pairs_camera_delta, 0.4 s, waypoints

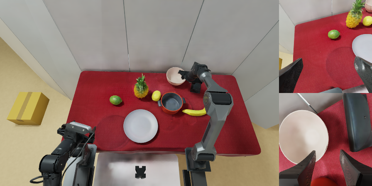R 326 -92 1037, -1 15 99, 89 46 -6, 47. L -267 159 725, 14 -40 91, 97 26 -4, 100. Camera 962, 0 -50 -87

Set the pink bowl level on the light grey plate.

R: position x=+4 y=-2 z=+63 rotation rx=+0.6 ry=+0.3 rz=+0.9 grip=-1
